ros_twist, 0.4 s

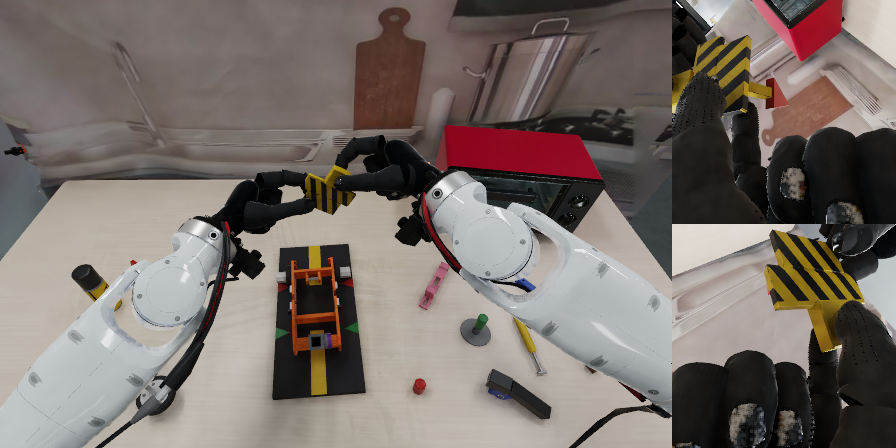R 503 -10 371, -5 100 -1, -99 -5 9, 8, tips 4 -146 187, 8 -162 181, -4 -127 90, 6 -125 86, 10 -127 69. L 499 33 331, 5 -100 0, 99 5 -10, 14, tips -18 147 187, -15 162 177, -11 134 94, -1 132 79, 10 126 67. Camera 93 -15 699, 68 1 -73, 0 -100 -2

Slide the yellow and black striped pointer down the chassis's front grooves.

right_twist: {linear: {x: 0.010, y: -0.051, z: 0.030}, angular: {x: -0.09, y: -0.03, z: 0.02}}
right_gripper: {position: 0.000}
right_thumb: {thumb_x: 0.000, thumb_y: 0.000, thumb_z: 0.000}
right_index: {index_x: 0.000, index_y: 0.000, index_z: 0.000}
right_middle: {middle_x: 0.000, middle_y: 0.000, middle_z: 0.000}
right_ring: {ring_x: 0.000, ring_y: 0.000, ring_z: 0.000}
right_little: {little_x: 0.000, little_y: 0.000, little_z: 0.000}
left_twist: {linear: {x: -0.002, y: 0.023, z: 0.000}, angular: {x: 0.00, y: 0.00, z: 0.00}}
left_gripper: {position: 0.017}
left_thumb: {thumb_x: 0.000, thumb_y: 0.000, thumb_z: 0.000}
left_index: {index_x: 0.000, index_y: 0.000, index_z: 0.000}
left_middle: {middle_x: 0.000, middle_y: 0.000, middle_z: 0.000}
left_ring: {ring_x: 0.000, ring_y: 0.000, ring_z: 0.000}
left_little: {little_x: 0.000, little_y: 0.000, little_z: 0.000}
